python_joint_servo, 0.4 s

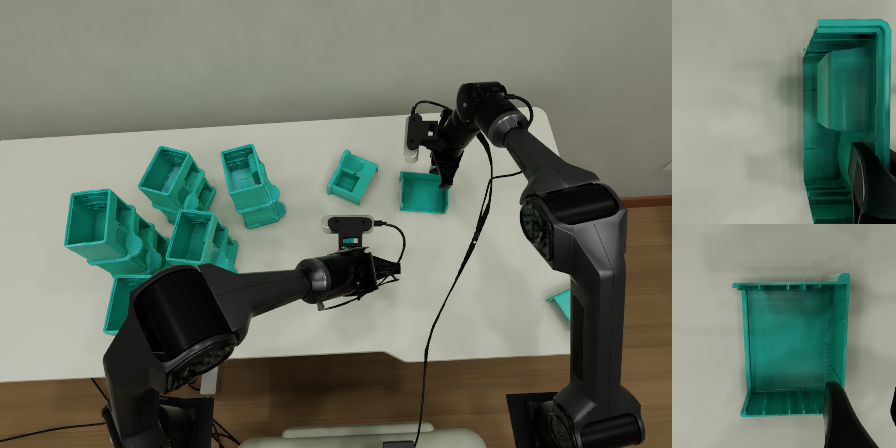R joints 12 138 -114 9 63 -75, 489 -173 101, 8 16 -98, 99 -12 6, 29. L joints -56 119 -70 32 38 -81, 273 1 81, 33 0 -94, -2 -100 0, 2. Camera 25 8 852, 40 3 -91, -1 -100 -4
right.servo_j([0.215, 2.410, -1.981, 0.151, 1.093, -1.315])
right.gripper.move(0.029)
left.servo_j([-0.980, 2.080, -1.214, 0.562, 0.660, -1.415])
left.gripper.move(0.002)

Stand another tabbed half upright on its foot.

right.servo_j([0.218, 2.425, -1.985, 0.151, 1.079, -1.313])
right.gripper.move(0.030)
left.servo_j([-0.980, 2.092, -1.212, 0.576, 0.653, -1.428])
left.gripper.move(0.000)
